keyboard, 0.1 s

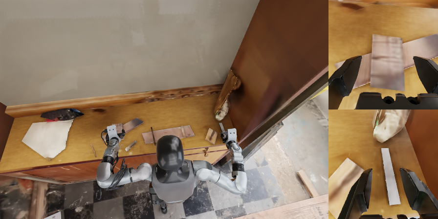R 366 1042 392, -5 53 85, 100 1 5, 41. L -332 1025 400, -17 61 78, 98 0 21, 81. Camera 1907, -2 88 48, 100 2 0

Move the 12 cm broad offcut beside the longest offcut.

-
